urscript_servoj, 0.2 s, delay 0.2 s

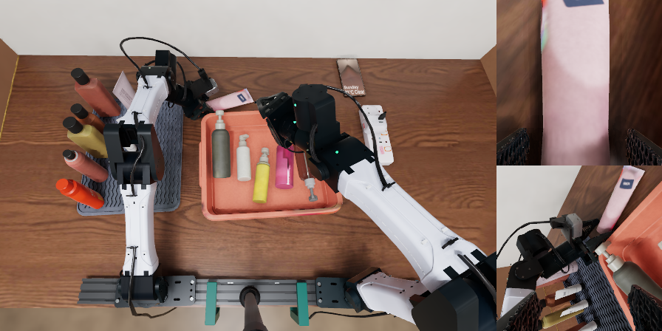R joints 29 85 65 -10 -6 76, 398 -19 260, 70 48 -53, -31 -45 -83, 58. L joints -1 154 134 -56 38 61, 557 154 31, 19 -61 -77, -92 -39 8, 62. Camera 53 30 802, 36 -1 -93, 1 -100 2
servoj([0.5008, 1.4897, 1.1372, -0.1780, -0.1120, 1.3293]) # right
rq_move(97) # right
servoj([-0.0228, 2.6873, 2.3355, -0.9832, 0.6628, 1.0722]) # left
rq_move(87) # left

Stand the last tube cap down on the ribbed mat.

rq_move(100) # right
servoj([-0.0317, 2.6822, 2.3074, -0.9417, 0.6375, 1.0305]) # left
rq_move(89) # left
